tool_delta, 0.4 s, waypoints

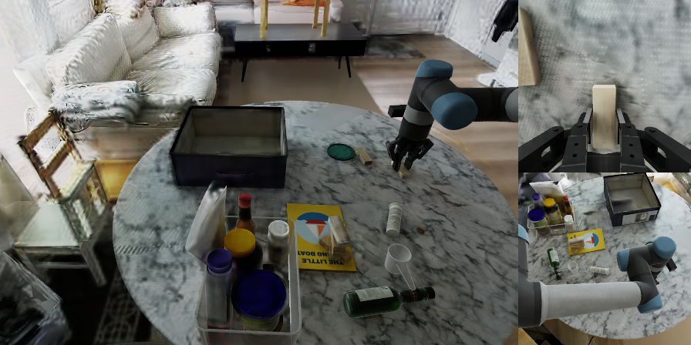R 423 590 773, 0 100 0, 99 0 12, 23. Camera 613, 0 63 78, 100 0 0

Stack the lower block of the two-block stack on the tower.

R500500484500500500477
